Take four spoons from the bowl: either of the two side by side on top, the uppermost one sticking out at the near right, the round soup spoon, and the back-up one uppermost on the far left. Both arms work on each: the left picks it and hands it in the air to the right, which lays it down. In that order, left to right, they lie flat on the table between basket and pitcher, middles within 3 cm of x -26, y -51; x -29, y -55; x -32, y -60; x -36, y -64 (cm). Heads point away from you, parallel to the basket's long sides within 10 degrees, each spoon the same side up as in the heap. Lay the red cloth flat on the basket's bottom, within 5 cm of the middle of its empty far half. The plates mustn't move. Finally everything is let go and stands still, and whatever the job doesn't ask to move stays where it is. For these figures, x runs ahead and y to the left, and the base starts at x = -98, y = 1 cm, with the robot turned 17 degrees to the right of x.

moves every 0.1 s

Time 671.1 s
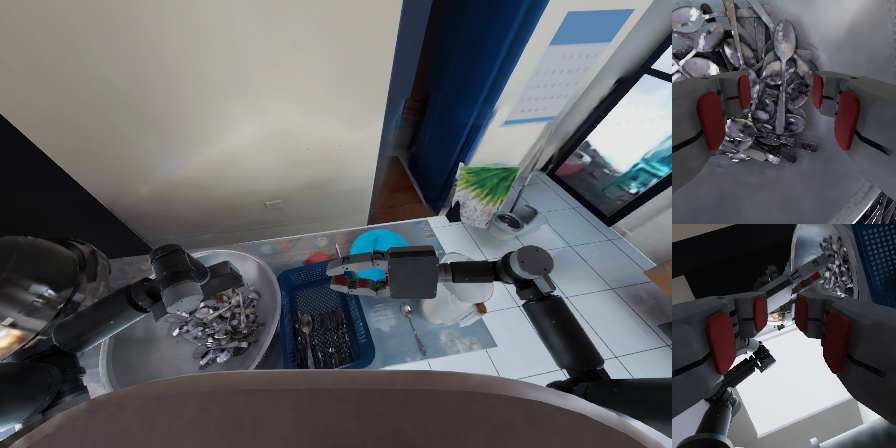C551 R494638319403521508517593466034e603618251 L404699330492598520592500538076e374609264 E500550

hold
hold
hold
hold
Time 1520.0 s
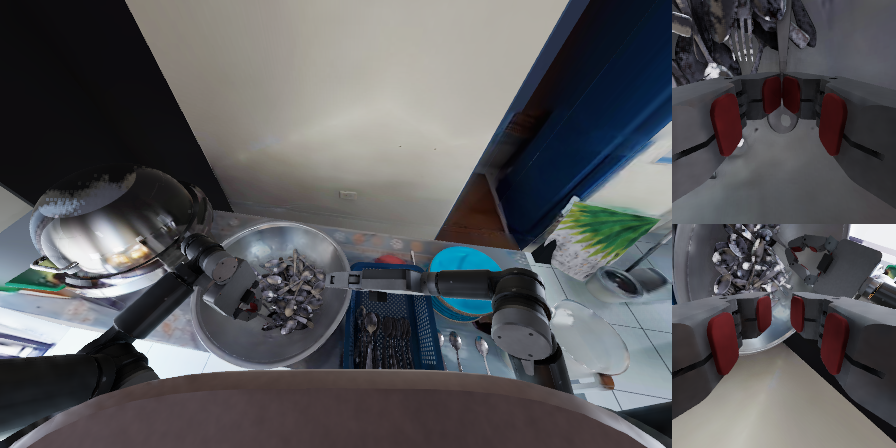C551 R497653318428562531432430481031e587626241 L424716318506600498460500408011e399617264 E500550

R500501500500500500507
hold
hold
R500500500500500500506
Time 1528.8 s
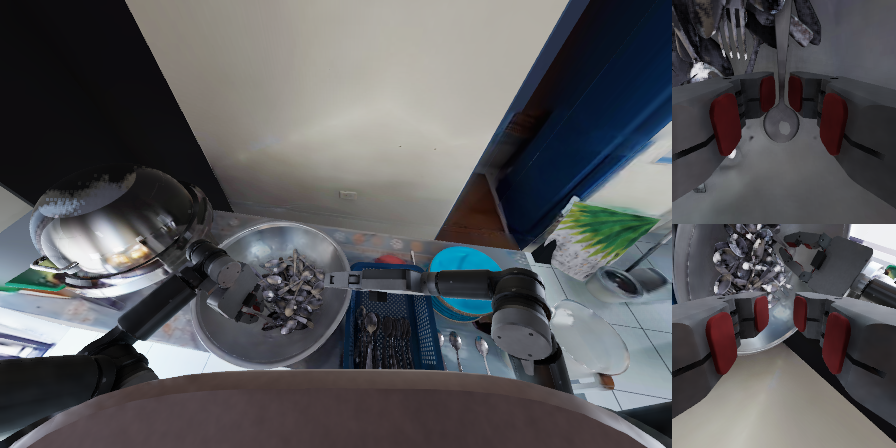C551 R497653318428562531432430481031e587626241 L424722318506600498461500408023e400617264 E500550

L500502500
L500502500
hold
L500500500500501500505
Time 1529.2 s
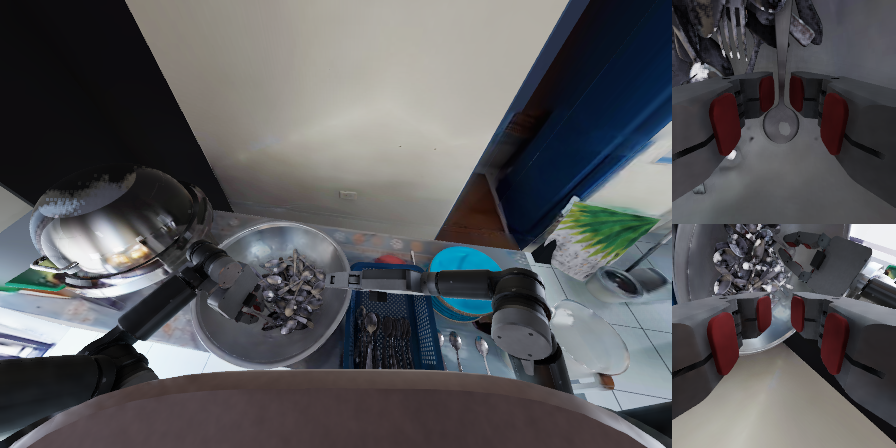C551 R497653318428562531432430481030e587626241 L424723318506600498461500408023e400617264 E500550

hold
hold
hold
hold
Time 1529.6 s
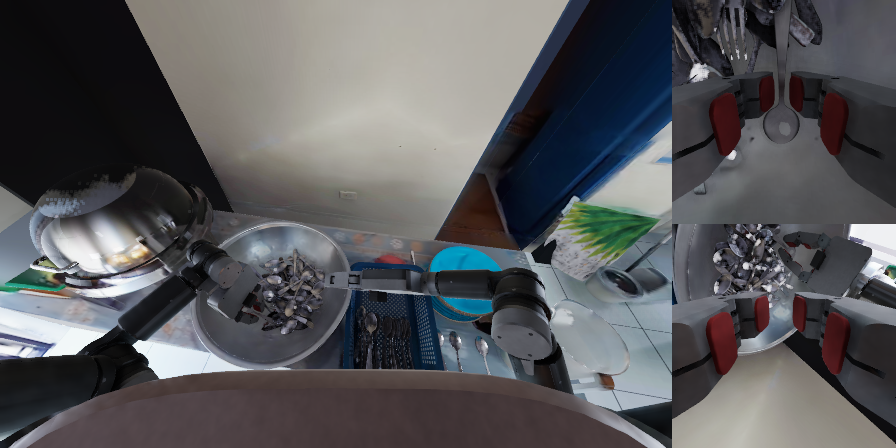C551 R497653318428562531432430481033e587626241 L424723318506600498461500408022e400617264 E500550

hold
hold
hold
hold
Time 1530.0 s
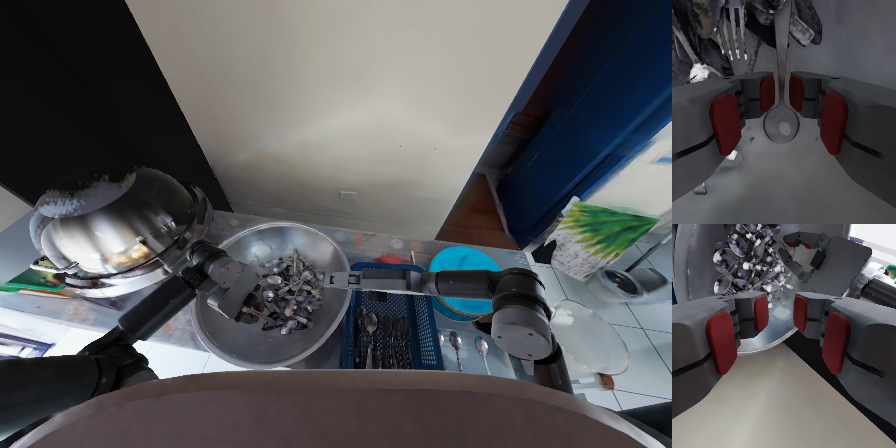C551 R497653318428562531432430480034e587626241 L424723318506600498461500408023e400617264 E500550

hold
hold
R500500500500500500507
hold
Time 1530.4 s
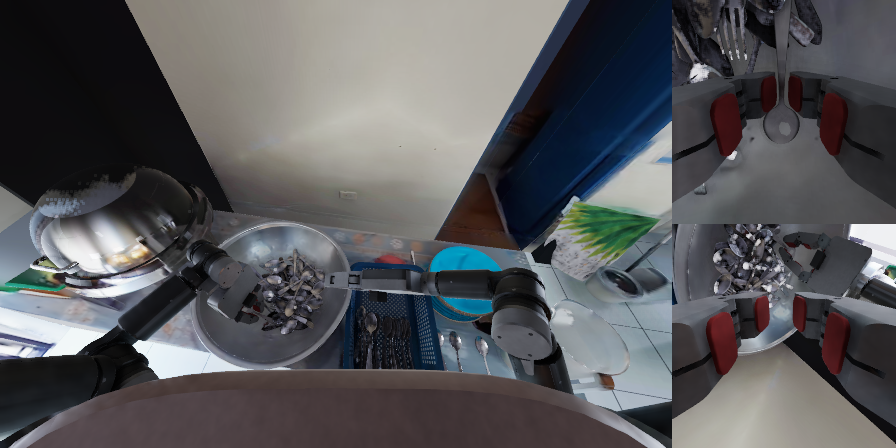C551 R497653318428562531432430480032e587626241 L424723318506600498461500408021e400617264 E500550

hold
R500500500500500500508 L501500500500500500505
hold
hold
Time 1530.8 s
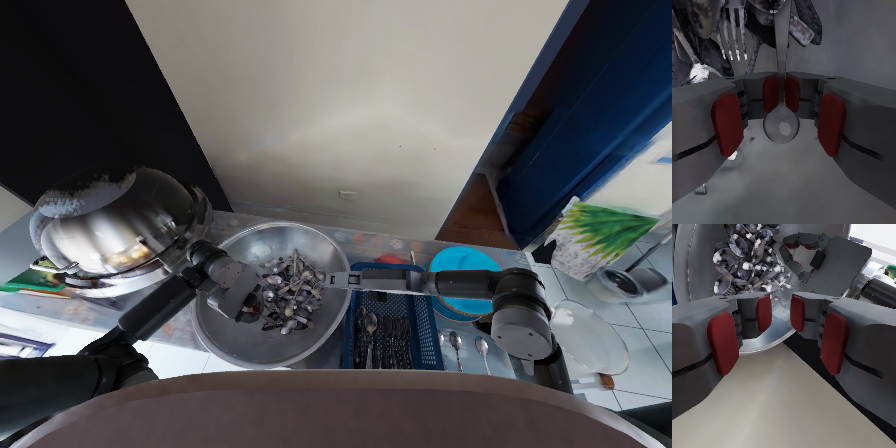C551 R497653318428562531432430480031e587626241 L424723318506600498461500408020e400617264 E500550

R500500500500500500507 L500501500500500500505
hold
hold
R500500500500500500506
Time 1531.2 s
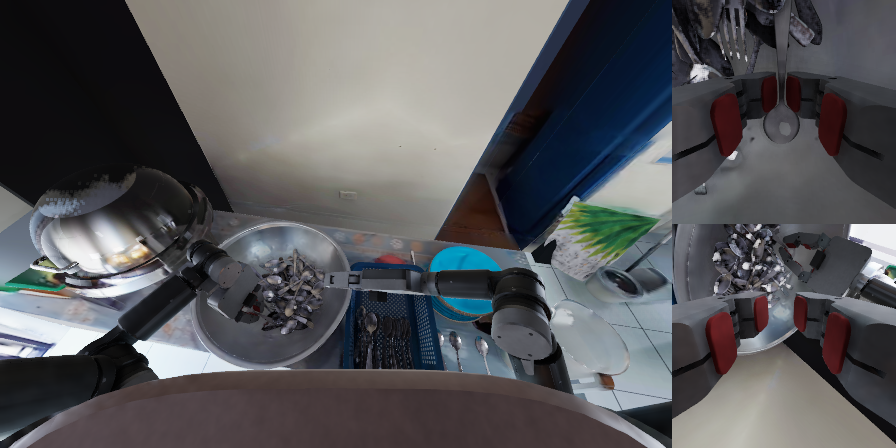C551 R497653318428562531432430480035e587626241 L424723318506600498461500408019e400617264 E500550

hold
hold
hold
L500500500500500500505
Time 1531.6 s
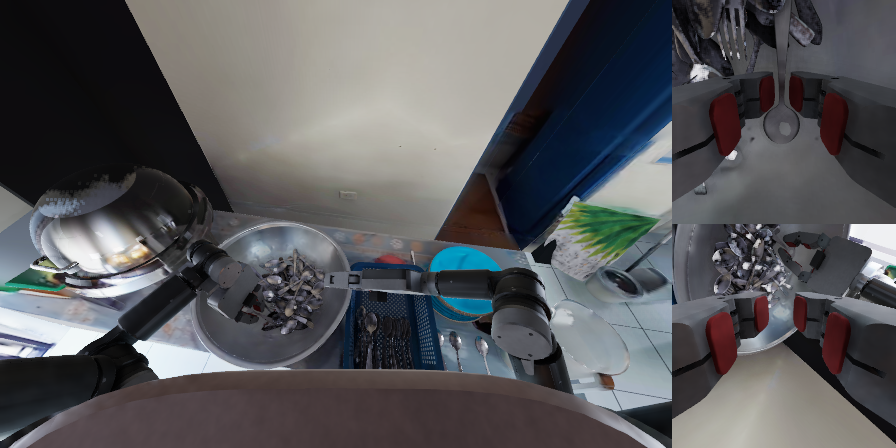C551 R497653318428562531432430480031e587626241 L424723318506600498461500408023e400617264 E500550

L499500501
L498500501
L498500501
L497500501
